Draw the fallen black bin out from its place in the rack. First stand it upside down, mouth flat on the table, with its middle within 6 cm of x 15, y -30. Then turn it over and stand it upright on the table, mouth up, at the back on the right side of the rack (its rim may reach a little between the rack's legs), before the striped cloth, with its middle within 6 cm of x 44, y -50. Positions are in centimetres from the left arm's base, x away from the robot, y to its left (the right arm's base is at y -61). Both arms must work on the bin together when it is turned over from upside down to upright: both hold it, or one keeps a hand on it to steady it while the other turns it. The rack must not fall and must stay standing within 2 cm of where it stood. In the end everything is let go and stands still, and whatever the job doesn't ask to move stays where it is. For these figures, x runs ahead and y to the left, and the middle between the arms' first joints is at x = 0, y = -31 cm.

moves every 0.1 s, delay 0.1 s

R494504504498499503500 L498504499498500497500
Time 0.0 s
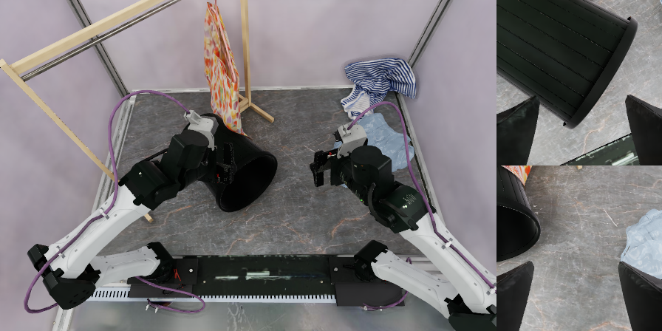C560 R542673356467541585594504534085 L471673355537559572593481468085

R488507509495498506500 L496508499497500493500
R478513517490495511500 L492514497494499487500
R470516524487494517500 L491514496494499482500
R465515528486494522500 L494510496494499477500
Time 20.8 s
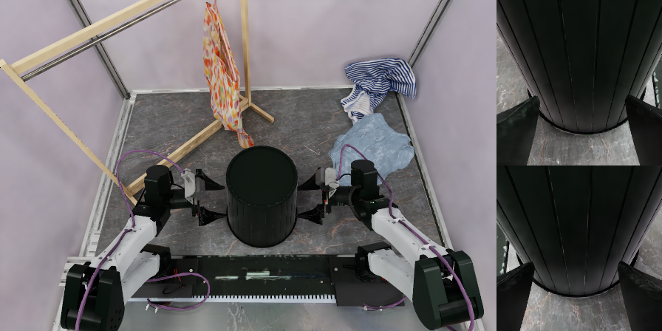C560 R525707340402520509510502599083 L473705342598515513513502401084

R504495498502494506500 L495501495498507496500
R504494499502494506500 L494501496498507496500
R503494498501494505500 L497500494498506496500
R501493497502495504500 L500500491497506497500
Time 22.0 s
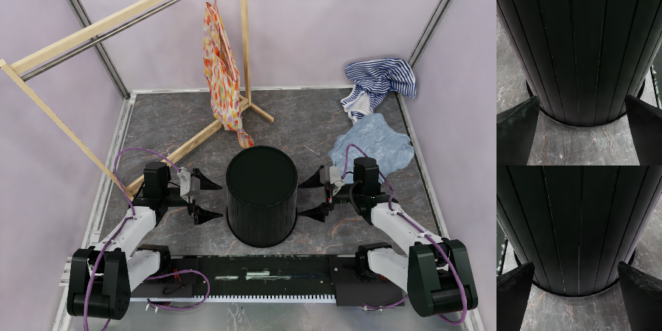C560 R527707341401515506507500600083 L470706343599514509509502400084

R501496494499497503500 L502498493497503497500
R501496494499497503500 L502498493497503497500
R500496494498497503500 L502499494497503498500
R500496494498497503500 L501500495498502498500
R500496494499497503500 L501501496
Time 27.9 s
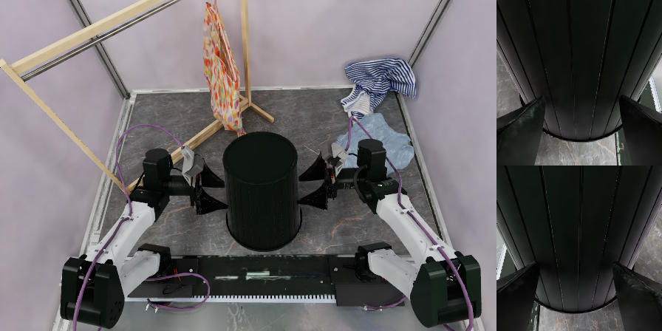C560 R524687340401512502505529595073 L476690340599511502506467406072

R494480483469497502500 L507468490474503497500
R494480485470497502500 L507469492475502497500
R494481487471498502500 L507471495476500497500
R495482489472500503500 L508472498477499497500
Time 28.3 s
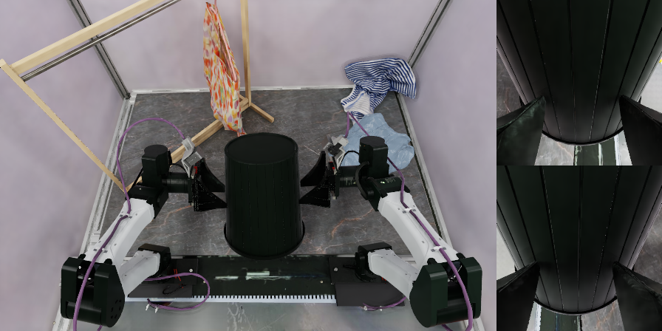C560 R524683338401511501507554584073 L476687337600509499504443418072

R495484491473501503500 L508474501478497497500
R495485493474502503500 L508477503478496496500
R495490494474503503500 L508482504478494496500
R494494494473504504500 L507485504477493496500
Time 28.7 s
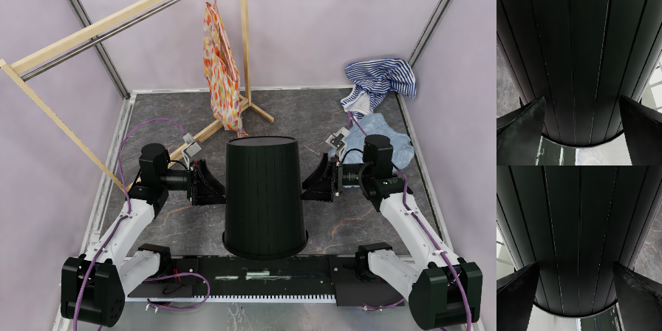C560 R525679337400508503508577563072 L477683336600505498503421439072

R495496494474505504500 L507485506478492496500
R495495495474506504500 L507484508479491496500
R495495497475506504500 L507484510479489497500
R496496497474507504500 L507486512479488497500
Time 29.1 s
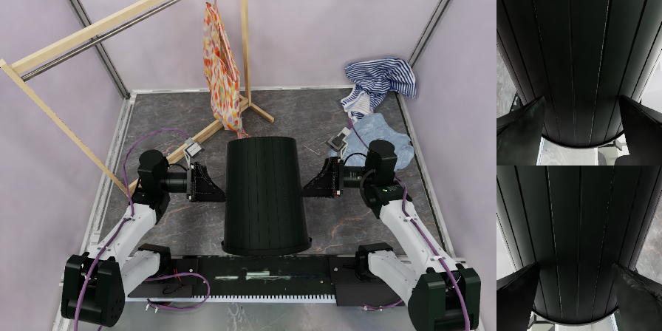C560 R525678336401506508509590543072 L477682334600503499502408460072

R496498498473507504500 L506488513478487498500
R497499498473507503500 L506490515478486499500
R498500499472507502500 L507491518478485501500
R499501500472507502500 L507493520477484502500
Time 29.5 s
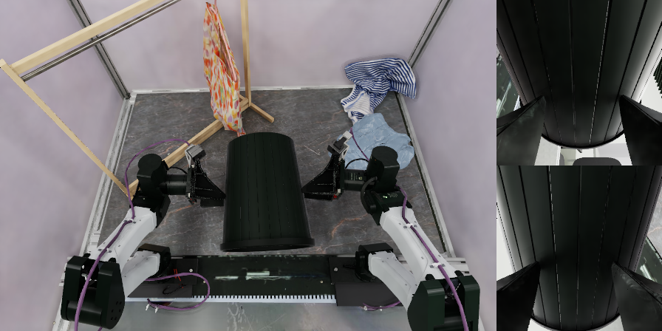C560 R526677336401506514508598520071 L477681332600502499502401484072

R499504500470507501500 L507497521475483504500
R500505500468507501500 L507499522473484505500
R500505501468507501500 L507500522472485506500
R500504501469507500500 L507501523472486507500
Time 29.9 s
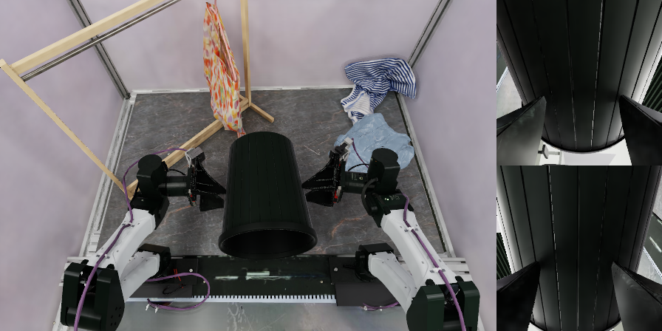C560 R526678336402509518508599493071 L477680333600504504504400508071

R500504502470506500500 L508501521472488508500
R500503503470506500500 L508502519472489508500
R499502505471505499500 L508502518472491508500
R499501506471505499500 L508502516473493508500
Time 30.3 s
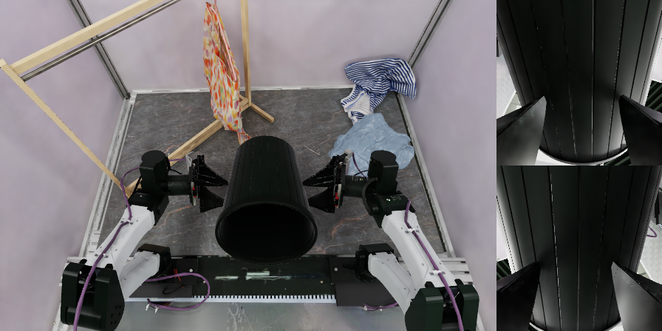C560 R527680337403515521506592460071 L477681336599512509507408538071

R499501507472504499500 L509502514473495509500
R499502506472504498500 L509503512473496509500
R498503506472503498500 L509503509473497509500
R498504505472502498500 L509503507473499508500
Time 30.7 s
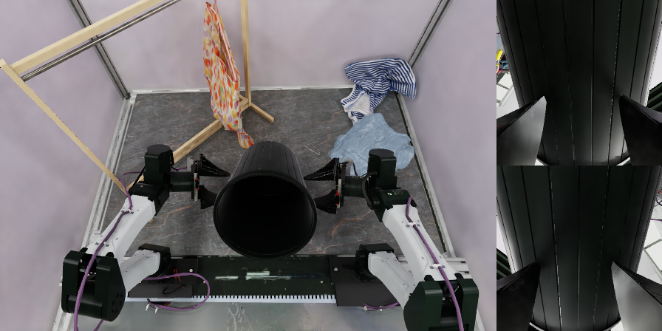C560 R528681338404521520504579439071 L478682340598519509510421560071

R498504504472501499500 L509503504473500508500
R498505504472501499500 L510503503473501507500
R498506503472501499500 L510503501473502507500
R499507503472501499500 L511502500473503507500
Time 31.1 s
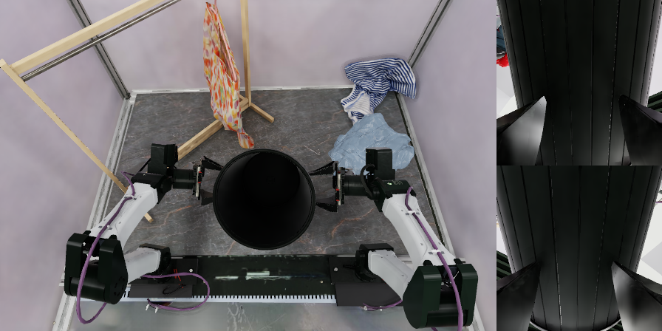C560 R529683340405527515502556417071 L478686343596528505512444582071

R499508503472501499500 L511502500473504506500
R499509502471500499500 L511502499473504506500
R498512501471500499500 L511504497473504506500
R498513500472500499500 L512504497474504505500
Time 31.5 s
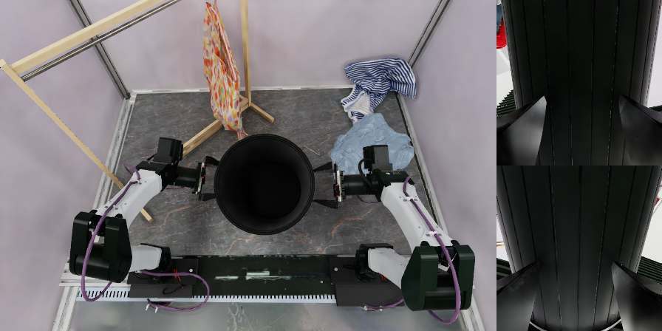C560 R530686343405531510500532405071 L479689346594533496514469594071

R498510498479499499500 L511500495480505504500
R497509498482499499500 L511497495484505503500
R497508498484499499500 L511495495487505502500
R497509498485498499500 L511495495488505501500
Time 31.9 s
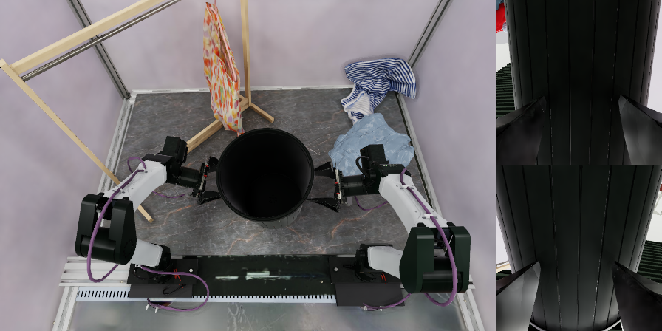C560 R530689343406532506499515401071 L480693346593536490516488598071

R497508497486498499500 L511495495490505501500
R497508497487498499500 L511494495491505500500
R497508497488498499500 L512494495492505500500
R497507497491498499500 L512492495493505500500
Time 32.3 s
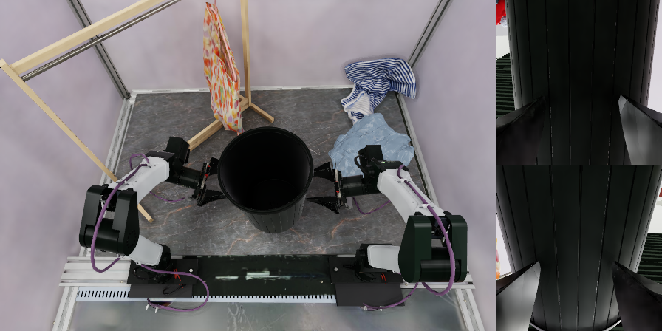C560 R531691344406533503499505400071 L480695347592537486516497599071

R496506497493498499500 L511490495495505499500
R496503496495498499500 L511488495498505499500
R496502496496498499500 L511486494499504498500
R496502496497498499500 L511486494499504498500
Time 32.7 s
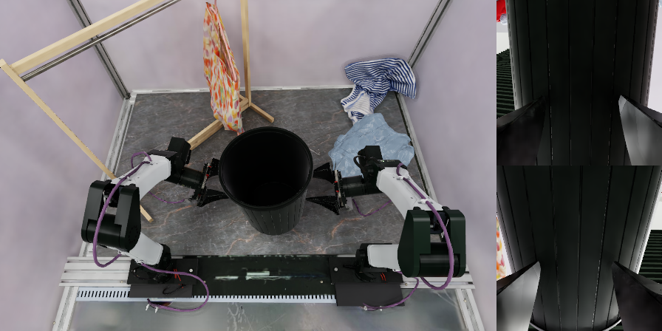C560 R531692344406533502498501400071 L480696347592537484516502599071

R496502496497498499500 L511486494499504498500
R496502496497497499500 L511486494499504498500
R496502496497497499500 L511486494499504498500
R496502496497497499500 L510486494499504498500
R495502495497498499500 L510486494500504498500
R495502495497498499500 L510486494500505498500
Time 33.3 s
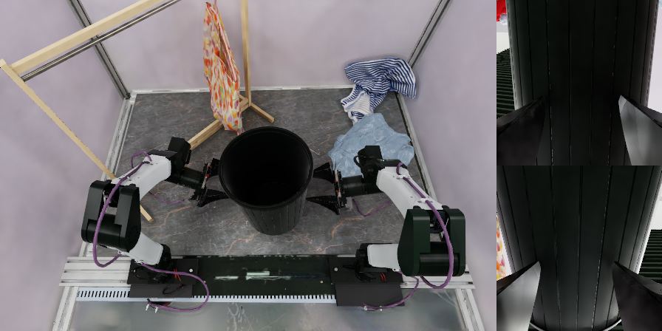C560 R531692344406533501498500400071 L480696347591537484516502599071

R495502495497498499500 L510486494500505498500
R496507495496498498500 L511487494500505497500
R496511495496498497500 L511488494500504495500
R497519495496498496500 L511493495500504494500
R497526495496498495500 L511498494499504494500
R497525494496498495500 L511497493498504494500
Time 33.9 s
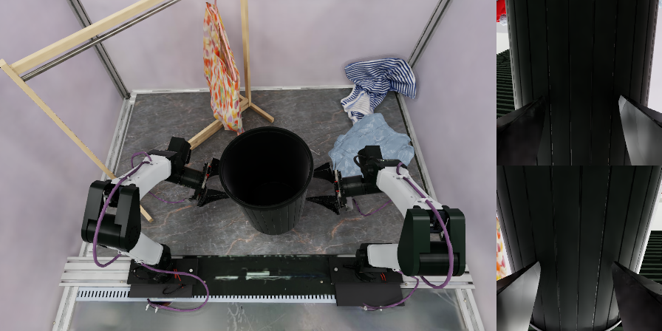C560 R531693344406534502498500400071 L480697347591537485516501599071

R497526494496498496500 L510499493498504494500
R497523494497498497500 L510499494498504494500
R497520494496498498500 L509498493498504494500
R497519493496498498500 L509498493498504495500
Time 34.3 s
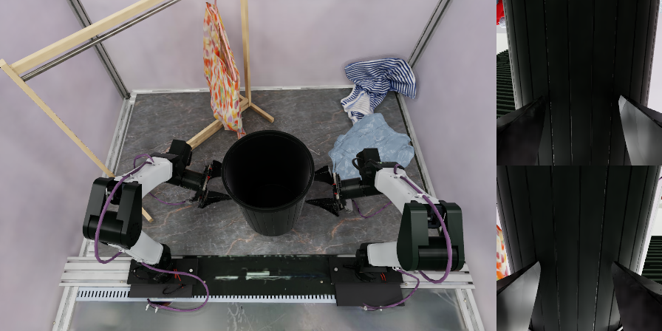C560 R531699345407537501498499400071 L480701347592537485515502599071

R497516493497498498500 L508496493499504496500
R497516493497498498500 L507496494499504496500
R498516493496499497500 L506498494498503497500
R499516493496499497500 L505500494498503498500
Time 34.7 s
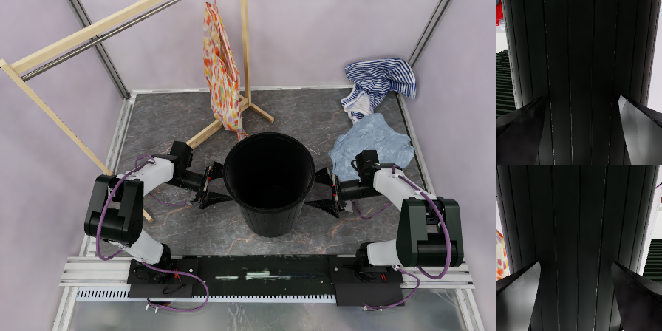C560 R531702345408539501498499400071 L480702348591537485515503599071

R500515493496499497500 L504500495498502499500
R499513493495499498500 L504499495
R499511493496499498500 L504498495
R499509493496499499500 L504497495
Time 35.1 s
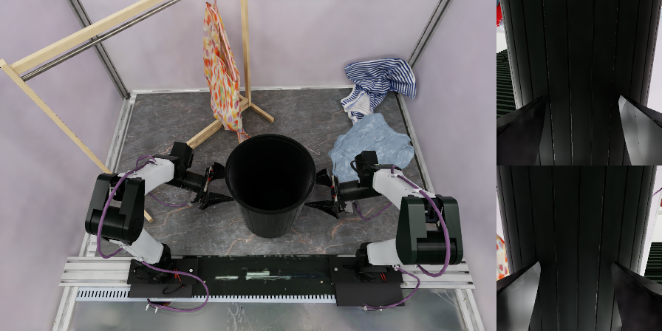C560 R532704345409541501498499400071 L480703348591537485515503599071

R499507493496499499500 L504497495
R498507493496499500500 L504497495
R498507493496499500500 L504497495
R498506493497499500500 L504497495
R498506493496499500500 L504497495
R498506493496499500500 L504497495
R502506493496499500514 L501497495499502499514
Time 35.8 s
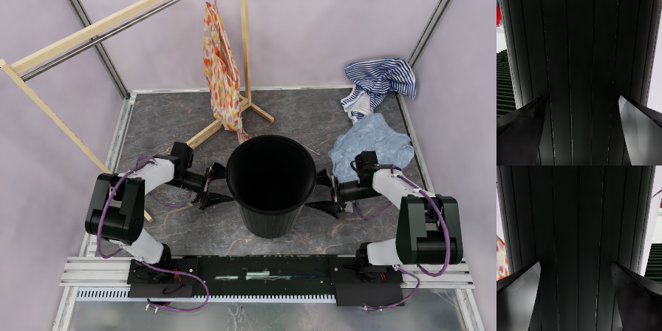C560 R532705345409542501498499400071 L480704348591537485515503599071

R505506493496499500513 L497497496499502499514
R510505492496499500510 L491497497499502499510
R514504492496499500500 L484498500
R512499495502497497500 L480494501
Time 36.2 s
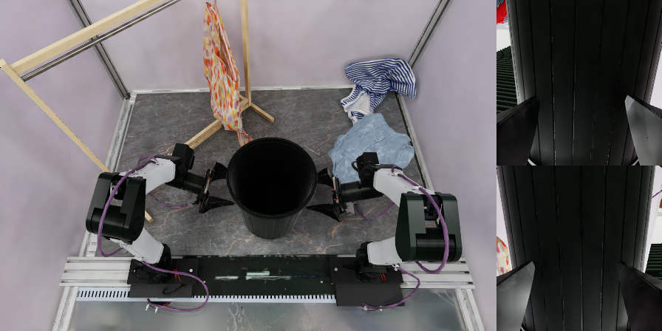C560 R534706344409542501498498400083 L480704346591536481518505598084

R507494499507494494500 L477491501
R504490502513492490500 L475488498
R504488505516491486500 L474487496
R505487504518490484500 L474488495
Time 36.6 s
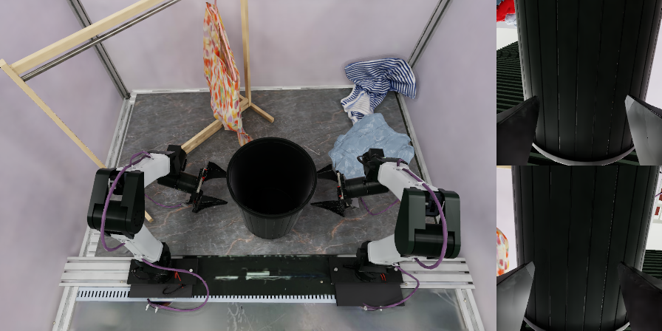C560 R536703347410544503500507400083 L475702346592535483517504598084

R506486504519490482500 L476489493
R507487503519490482500 L479491492
R507488502519490481500 L480493492500502503500
R508489502519490481500 L483495493500502504500
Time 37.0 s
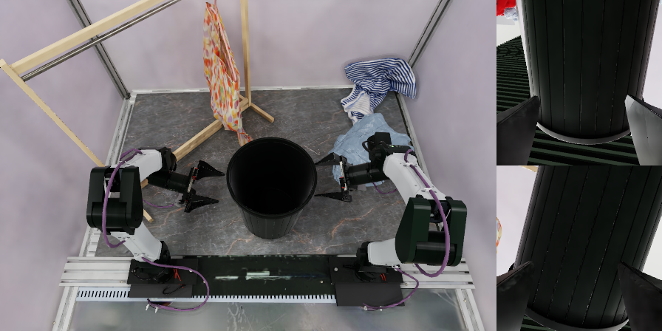C560 R539695353418556510510531405083 L469699345593533484516502599084

R508489503519490480500 L485497494499503504500
R509488504519490480500 L489498495499503504500
R509488504520490480500 L490499496499503504500
R510487504520489479500 L492500497499502504500
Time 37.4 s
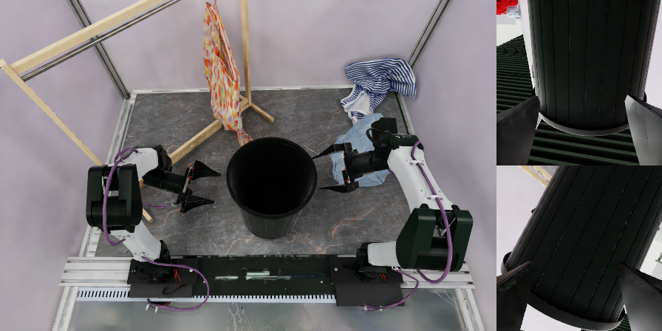C560 R540689356426565516522547414083 L467698345593533483517502599084

R510487504520489479500 L492500498499501504500
R509486504521489479500 L493500498499501504500
R508486504521489479500 L493500498499501504500
R507485502521489479500 L493500498499501504500
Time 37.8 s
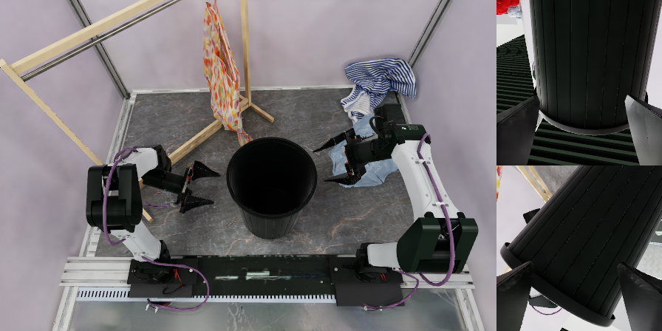C560 R542682359435572525538559428083 L466698344593533483517502599084

R506483503521489479500 L493500498499501504500
R505484502521489478500 L493500498499501504500
R505484502521489478500 L494500499499501504500
R503484500521489478500 L496500499500501503500
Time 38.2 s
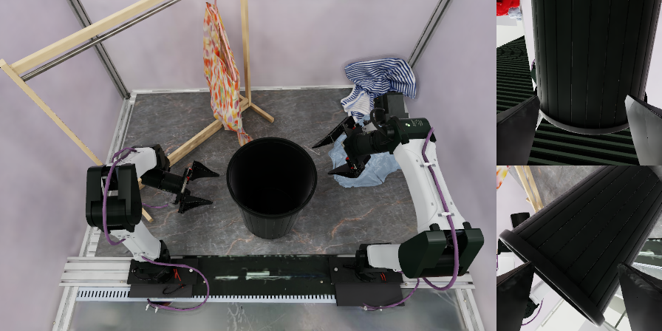C560 R542675360443575533554564446083 L465698344592535483517503599084

R502484500522489478500 L498500498
R501485498522489478466
R500486498522489478466
R500488498522489478476
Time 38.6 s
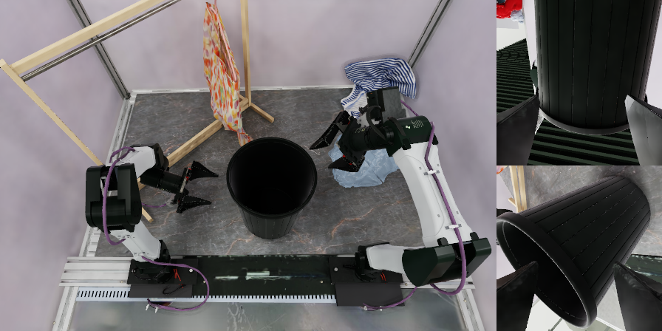C560 R539670358450576540568564464063 L465698344592536482518504598084

R499489499522489478500
R498491499522489477500
R497492500523489477500
R497493501523489477500
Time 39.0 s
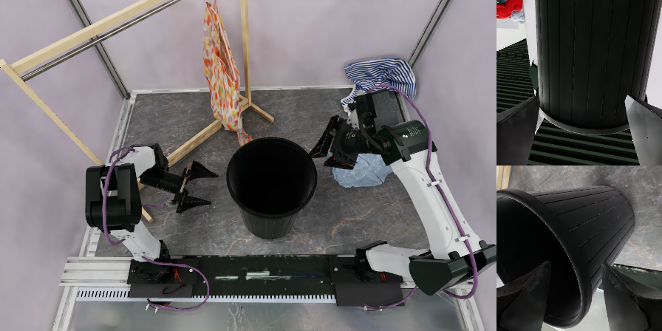C560 R535668354456577546583554488050 L465698344592536482518504598084

R498493503523490479500
R501493508520494484500
R502493510519496486500
R502494510517497487500
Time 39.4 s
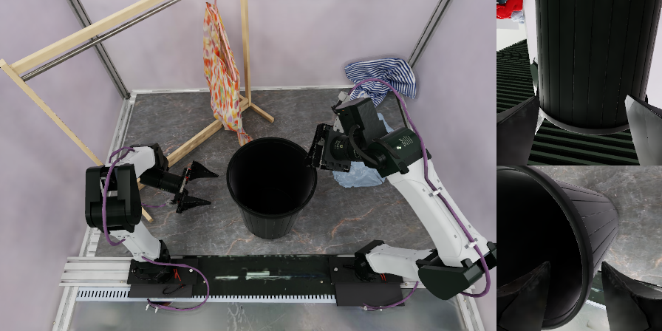C560 R533667351461576552590542505050 L465698344591536482518503598084

R500496508517496487500
R499497508515496488500
R500497508515497488500
R500499508515497488500
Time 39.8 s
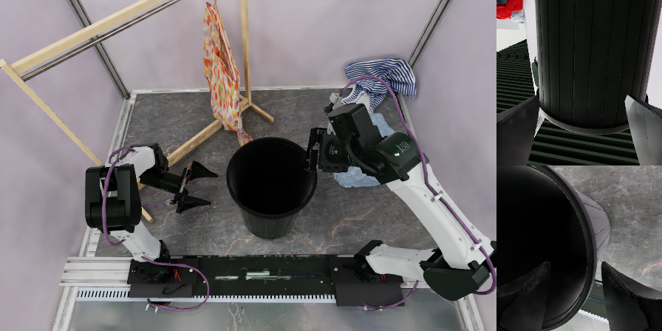C560 R531666350464574557593533516050 L465698344591536482518503598084

R501500508513499490500
R504500510511501493500
R506499512508503495500
R505499511507503496500
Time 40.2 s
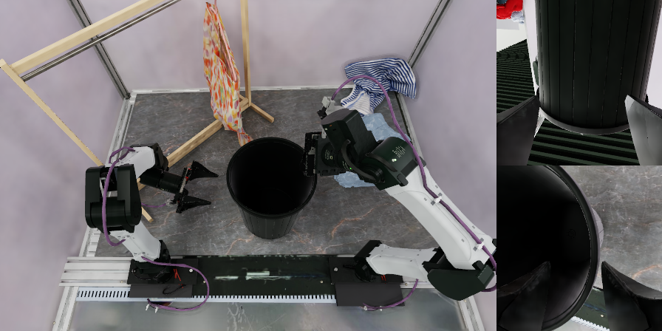C560 R530666349466573560594527521050 L465698344591536482518503598084

R504499510506502497500
R503499510506502497500
R503499510506502497500
R502499509506502497500
R502499510506502497500
R503499510506502497500
R503499510506502497500
R503499510506502497500
R503499510506502497500
R503499510506502497500
R502499510506502497500
R502499510506502497500
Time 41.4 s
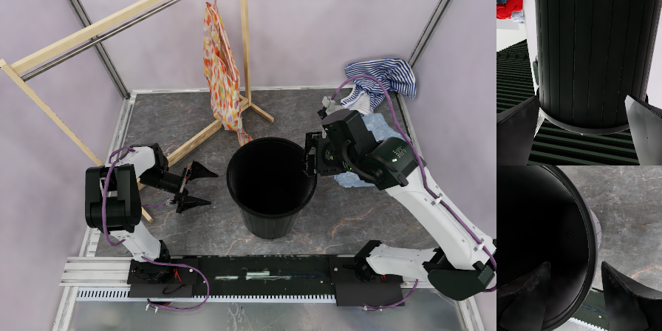C560 R530666350466572560594526521050 L465698344591536482518503598084

R502500509505502498500
R503501507504502498500
R503501506504502498500
R502501506504502498500
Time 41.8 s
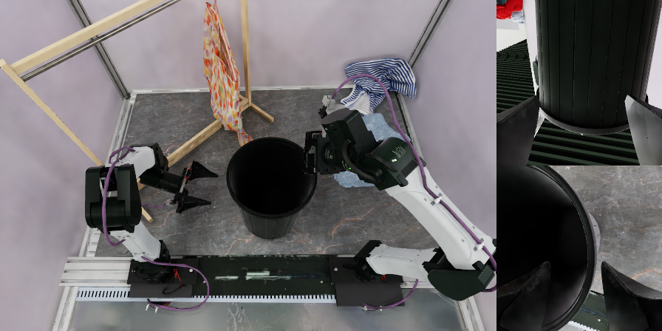C560 R530666350466572561594526521050 L465698344591536482518503598084

R502500506504502498500
R503500506504502498500
R502500506504502498500
R502500506504502498500
R502500506503502498500
R504507505503502498500
R505514505503502498500
R504520506503502498495
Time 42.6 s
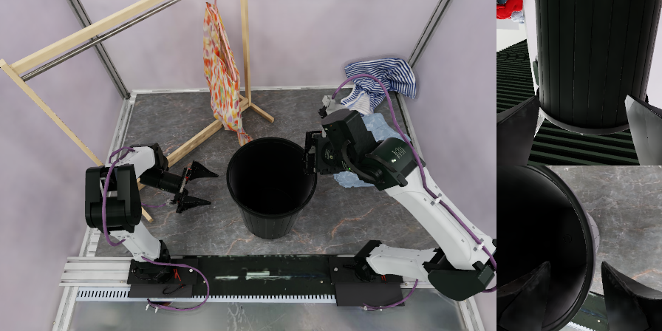C560 R531667351467572562594525521050 L465698344591536482518503598084

R502518507504501499495
R499513510505501500500
R498510511505501500500
R498507511505501500500
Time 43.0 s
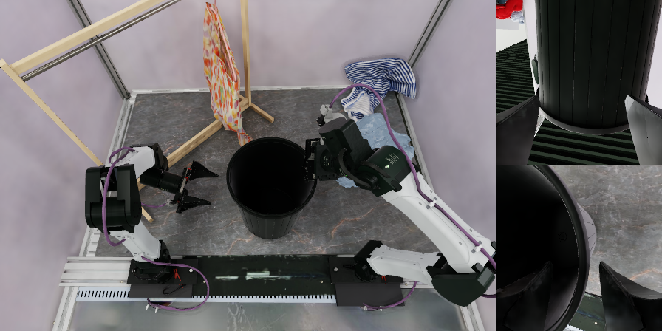C560 R531673350468572561595524521046 L465698344591536482518503598084

R499505510504501500500
R500505509504501500484
R501506508504502500484
R501508508504501499489
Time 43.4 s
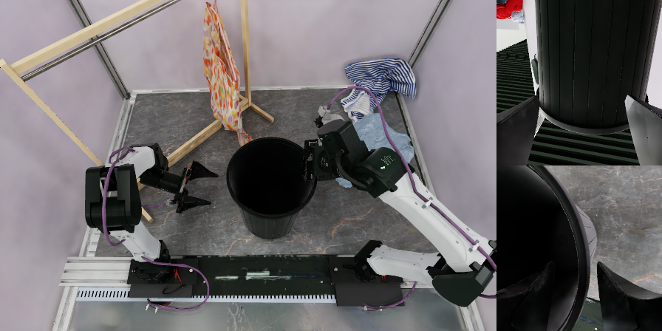C560 R530676351467572562595525522030 L465698344591536482518503598084

R501506507503501499500
R501503507503501499470
R501500507503502500470
R501501506503501500481
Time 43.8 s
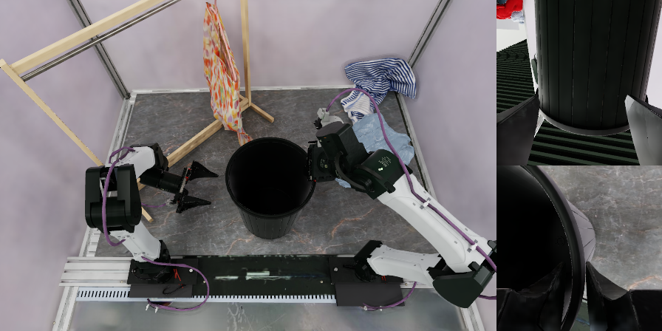C560 R530677352467572562595524522015 L465698344591536482518503598084

R500500506503502500490
R500498506503502501490
R500498506503502501490
R500498506503502501490
R500498506503502501490
R500498506503502501490
R500498506503502501490
R500498506503502501490
R500498506503502501490
